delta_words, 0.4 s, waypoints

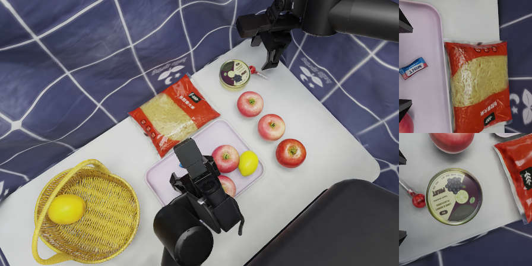R 182 739 484, -20 98 -7, -30 0 95, 79. L -26 741 146, -30 81 50, 86 0 52, 81. Camera 832, 0 95 31, 100 0 0

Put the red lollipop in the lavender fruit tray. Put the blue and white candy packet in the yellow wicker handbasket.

R right 3 away 7 ccw 1 open 1 L left 1 tipaway 0 close 1
